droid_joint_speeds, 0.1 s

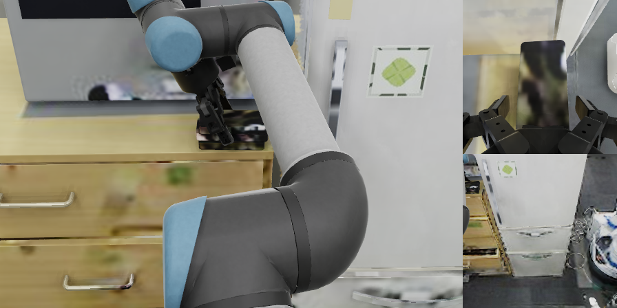R joints -163 -31 21 -76 -115 104, 788 279 87, 7 -42 -90, -100 -9 -3, 85. Camera -183 194 737, 80 6 -59, 8 -100 0

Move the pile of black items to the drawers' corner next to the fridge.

[0.04, -0.44, 0.48, -0.42, -0.09, 0.03, 0.00]
